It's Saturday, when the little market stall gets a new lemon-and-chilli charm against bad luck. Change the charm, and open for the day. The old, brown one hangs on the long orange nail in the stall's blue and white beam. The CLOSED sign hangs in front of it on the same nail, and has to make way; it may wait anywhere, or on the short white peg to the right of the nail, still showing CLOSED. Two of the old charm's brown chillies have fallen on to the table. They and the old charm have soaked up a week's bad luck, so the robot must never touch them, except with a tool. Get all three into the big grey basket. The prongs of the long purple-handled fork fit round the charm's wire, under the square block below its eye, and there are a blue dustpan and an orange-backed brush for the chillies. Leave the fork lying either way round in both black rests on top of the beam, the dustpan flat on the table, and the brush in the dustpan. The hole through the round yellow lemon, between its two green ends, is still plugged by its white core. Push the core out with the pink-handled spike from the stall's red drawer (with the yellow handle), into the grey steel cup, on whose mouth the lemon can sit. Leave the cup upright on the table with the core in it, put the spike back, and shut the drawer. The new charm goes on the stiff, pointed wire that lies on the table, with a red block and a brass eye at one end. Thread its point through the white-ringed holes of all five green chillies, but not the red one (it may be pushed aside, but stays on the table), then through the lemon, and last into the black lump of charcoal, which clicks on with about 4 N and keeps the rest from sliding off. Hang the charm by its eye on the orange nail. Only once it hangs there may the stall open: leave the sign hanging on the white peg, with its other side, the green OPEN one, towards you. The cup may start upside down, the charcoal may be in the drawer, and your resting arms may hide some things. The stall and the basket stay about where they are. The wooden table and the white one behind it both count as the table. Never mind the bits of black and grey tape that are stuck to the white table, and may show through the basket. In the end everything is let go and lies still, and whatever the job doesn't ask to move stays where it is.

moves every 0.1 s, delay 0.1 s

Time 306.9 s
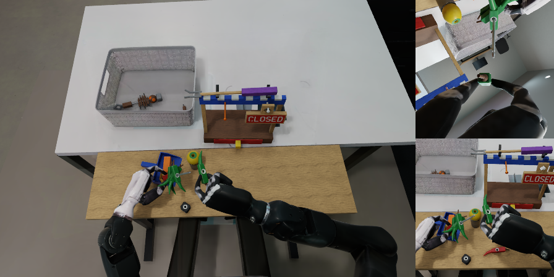C563 R487655303449528581419453465015e587673263 L458689313579549536479466592015e443704221

R492503501
R492502501
R493502501500499501490
R493502501
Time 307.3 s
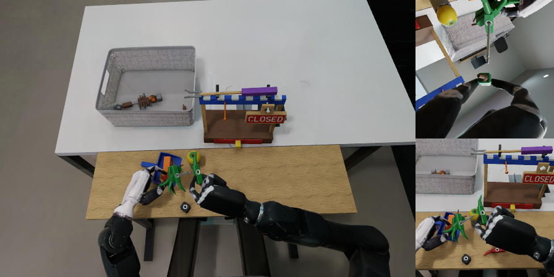C563 R484656303449527581419453465015e584674264 L458689313579549536479466592015e443704221

R495501502
R497500501
hold
hold
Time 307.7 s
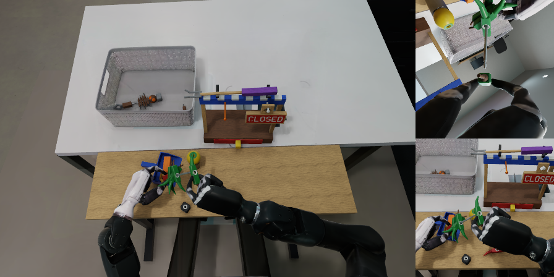C563 R483657303448527581420452464015e582675264 L458689313579549536479466592015e443704221

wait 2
R499501503
R497504504501499500490
R495506504
R495507503
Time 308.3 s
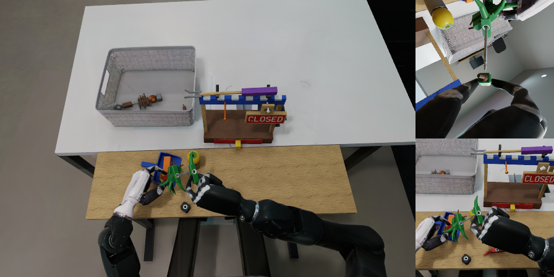C563 R482658304447526581420453463015e582675264 L458689313579549536479466592015e443704221

R495506501
R496506501
R497504501
R497505501
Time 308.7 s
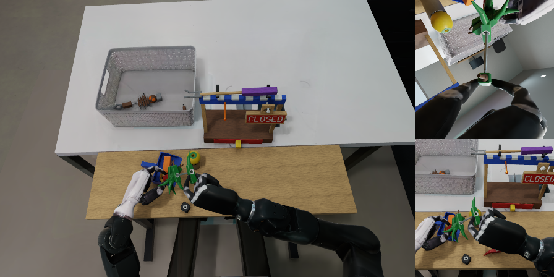C563 R480660305447526581420453463015e580676264 L458689313579549536479466592015e443704221

R496506501
R496507501
R497505500
R498502500
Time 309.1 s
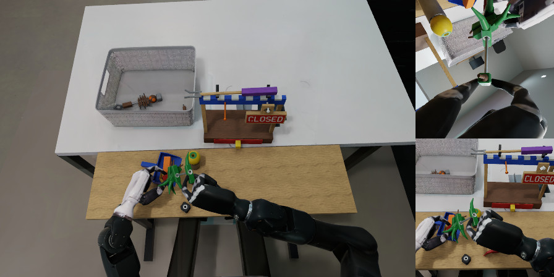C563 R479662305447526581420453463015e579677264 L458689313579549537479466592015e443704221

hold
hold
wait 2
R496507501
R491514502
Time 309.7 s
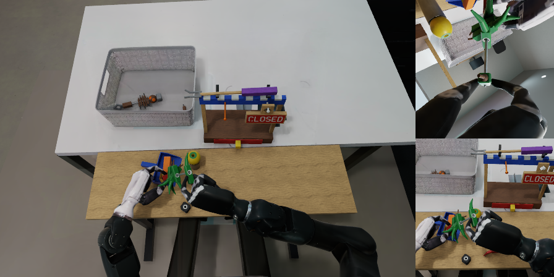C563 R478663305447526581420453463015e578678263 L458689314579549537479466592015e443704221

R488518502
R489516502
R491512501
R495507500
